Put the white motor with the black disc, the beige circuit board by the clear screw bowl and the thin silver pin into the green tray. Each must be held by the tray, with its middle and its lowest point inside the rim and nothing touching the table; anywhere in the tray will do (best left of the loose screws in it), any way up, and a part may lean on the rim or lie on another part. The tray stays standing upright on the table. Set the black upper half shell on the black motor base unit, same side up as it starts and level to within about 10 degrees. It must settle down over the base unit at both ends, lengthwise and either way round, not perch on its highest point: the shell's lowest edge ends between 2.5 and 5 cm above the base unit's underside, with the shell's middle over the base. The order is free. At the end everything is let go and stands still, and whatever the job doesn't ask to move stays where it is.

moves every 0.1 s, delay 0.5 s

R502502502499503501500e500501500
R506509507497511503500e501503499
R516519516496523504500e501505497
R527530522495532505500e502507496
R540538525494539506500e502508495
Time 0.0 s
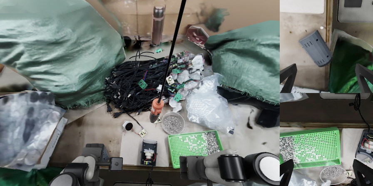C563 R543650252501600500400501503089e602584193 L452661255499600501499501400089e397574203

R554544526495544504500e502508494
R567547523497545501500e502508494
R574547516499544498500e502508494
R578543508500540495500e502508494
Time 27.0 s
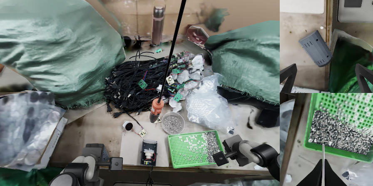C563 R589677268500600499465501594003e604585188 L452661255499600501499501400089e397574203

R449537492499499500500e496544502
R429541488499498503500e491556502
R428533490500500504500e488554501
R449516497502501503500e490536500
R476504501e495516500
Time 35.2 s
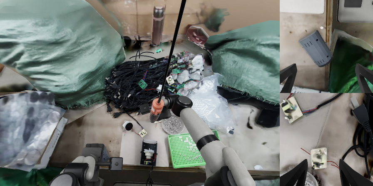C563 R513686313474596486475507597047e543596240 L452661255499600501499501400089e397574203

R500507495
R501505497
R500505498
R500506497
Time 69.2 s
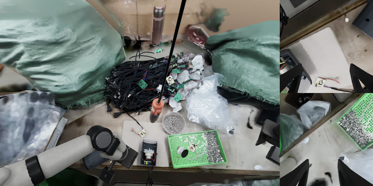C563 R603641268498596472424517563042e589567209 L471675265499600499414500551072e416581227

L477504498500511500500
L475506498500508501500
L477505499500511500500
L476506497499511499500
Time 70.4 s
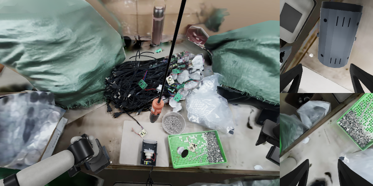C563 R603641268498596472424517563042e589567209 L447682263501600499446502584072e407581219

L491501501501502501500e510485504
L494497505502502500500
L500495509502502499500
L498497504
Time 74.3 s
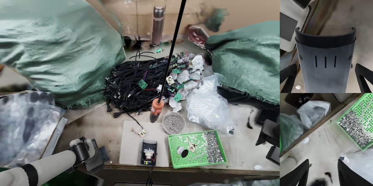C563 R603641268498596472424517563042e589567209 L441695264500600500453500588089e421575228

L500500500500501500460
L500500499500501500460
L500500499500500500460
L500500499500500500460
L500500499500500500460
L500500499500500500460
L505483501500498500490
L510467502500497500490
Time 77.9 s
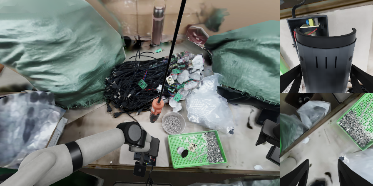C563 R603641268498596472424517563042e589567209 L499673273498600501402498519069e441571237

L510499501500497499490
L508498501500497498490
L506498500
L504498500
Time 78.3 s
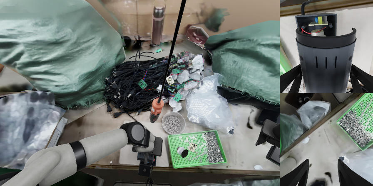C563 R603641268498596472424517563042e589567209 L501674273498600500401498515069e442573237

L504498500
L504499500
L505499500
L503499499
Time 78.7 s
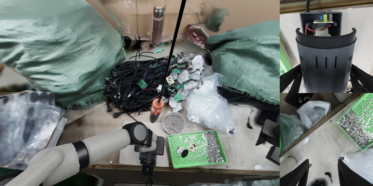C563 R603641268498596472424517563042e589567209 L503674273498600501401498513069e442573238

L502499499
hold
hold
hold
hold
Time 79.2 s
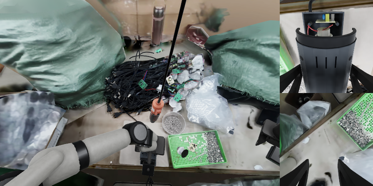C563 R603641268498596472424517563042e589567209 L503674273499600500401499512069e442573238

L501502500
L501505500
L501507499
L501505500
L501505501
L500506502
L500508501
L499506501
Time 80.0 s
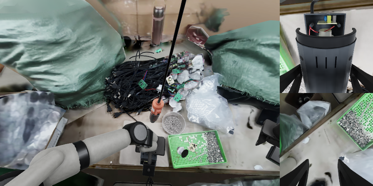C563 R603641268498596472424517563042e589567209 L504675272500600499401500512069e442574238

L499506501
L498507502
L499508501
L499506501
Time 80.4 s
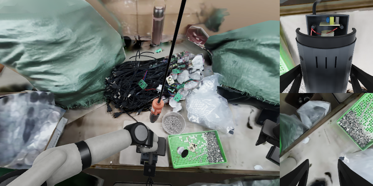C563 R603641268498596472424517563042e589567209 L505676272500600499401500512069e443575238

L499506501
L498507501
L498509501
L498507500
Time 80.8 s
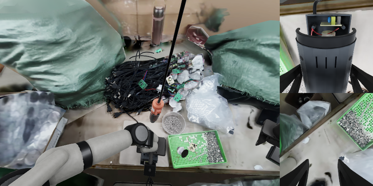C563 R603641268498596472424517563042e589567209 L505678273501600499401501512069e443577239

L498507500
L498508500
L498509499
L497508499
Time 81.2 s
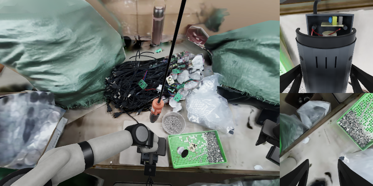C563 R603641268498596472424517563042e589567209 L506679273501600499401501512069e444578239

L497507499
L497507500
L497509499
L498507499
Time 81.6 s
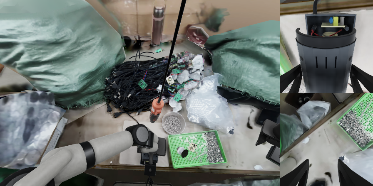C563 R603641268498596472424517563042e589567209 L506681273501600499401501511069e444579239

L498507499
L498508500
L497509499
L497507499
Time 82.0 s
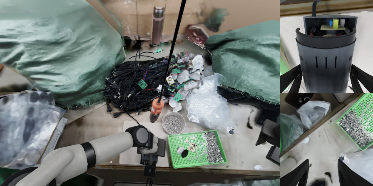C563 R603641268498596472424517563042e589567209 L505683272501600499401501511069e444580239

L498504500
L498503501
L498503501
L498503501
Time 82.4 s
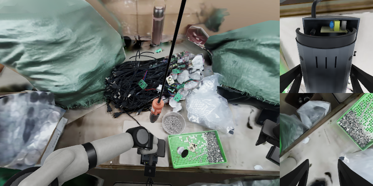C563 R603641268498596472424517563042e589567209 L505685272501600499401501511069e444581239

L498503501
L498502500
hold
hold
hold
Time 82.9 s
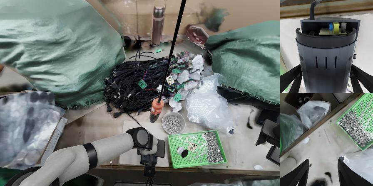C563 R603641268498596472424517563042e589567209 L505686272501600499401501512069e444582239

L498500500
L497499500
L497500500
L499502500
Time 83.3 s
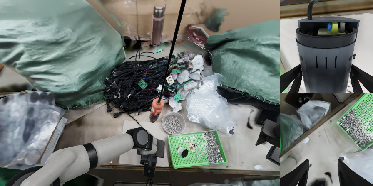C563 R603641268498596472424517563042e589567209 L505686272500600500401500512069e445582239

L499503500
L499503500
L498503500
L500500500
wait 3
L500500500500500500522
L500500500500500500522
L500500500500500500520
hold
hold
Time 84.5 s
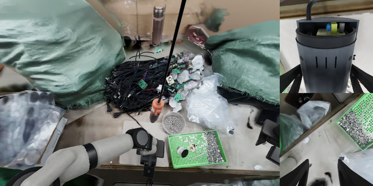C563 R603641268498596472424517563042e589567209 L505687272500600500401500512069e445582239

hold
hold
L500482500
L499464500
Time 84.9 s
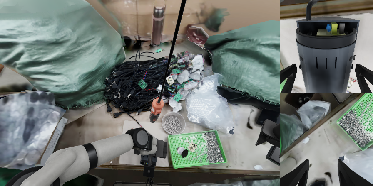C563 R603641268498596472424517563042e589567209 L505687272500600500401500512089e444581239

L490452499
L480451502
L467456499
L461459497
L458460495
L458461494
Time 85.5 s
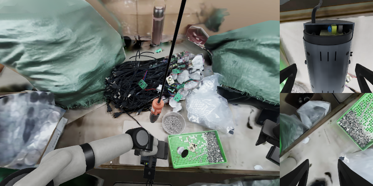C563 R603641268498596472424517563042e589567209 L505677270501600500401501513089e441575237

L474476495
L491490498
L502500496
L503501496
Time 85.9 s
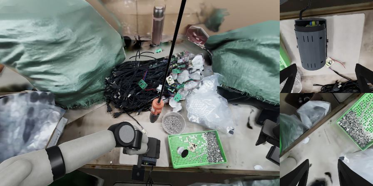C563 R603641268498596472424517563042e589567209 L491660270500600501401500513089e433562231

L503501496
L502500497
L502500498
L501500499
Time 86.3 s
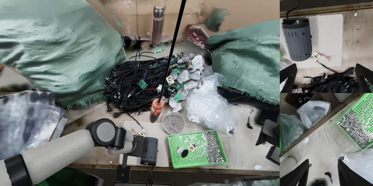C563 R603641268498596472424517563042e589567209 L484654270499600502401499512089e428556226

hold
hold
hold
hold
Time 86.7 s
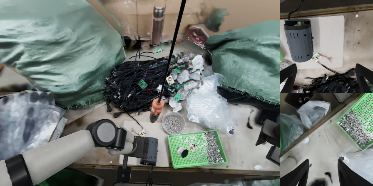C563 R603641268498596472424517563042e589567209 L484654269500600501401500512089e428556226

hold
hold
hold
hold
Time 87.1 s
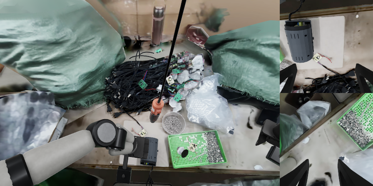C563 R603641268498596472424517563042e589567209 L484654269500600501401500512089e428556226

hold
hold
hold
hold
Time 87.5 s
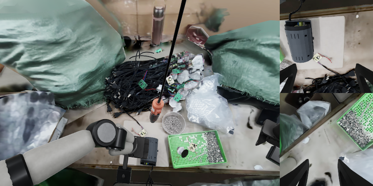C563 R603641268498596472424517563042e589567209 L484654269500600501401500512089e428556226

hold
hold
hold
hold
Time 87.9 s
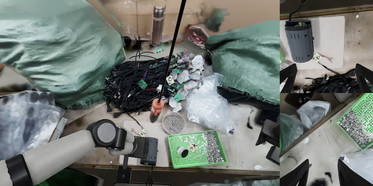C563 R603641268498596472424517563042e589567209 L484654269500600501401500512089e428556226

done
